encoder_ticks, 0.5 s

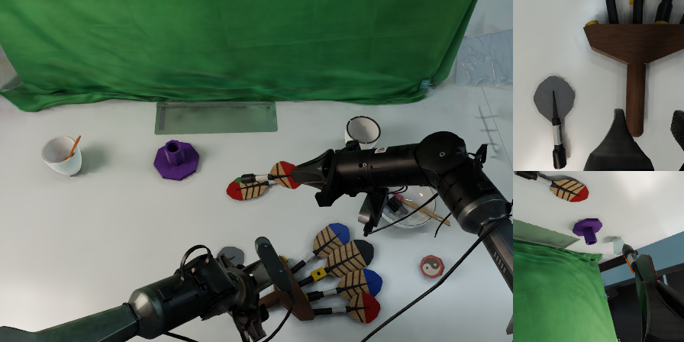R joints 9 93 -73 53 52 114, 355 -70 237, 26 78 -58, -84 48 27, 2. L joints -56 93 -56 2 39 8, 196 12 78, 14 -24 -96, -89 -45 -2, 45. Camera 12 15 824, 51 -2 -86, -1 -100 2
2153,3108,1220,2652,2640,3345,2,1406,3102,1413,2068,2496,2138,45

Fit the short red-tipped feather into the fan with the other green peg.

2152,3108,1218,2652,2640,3345,0,1401,3116,1406,2056,2480,2144,45
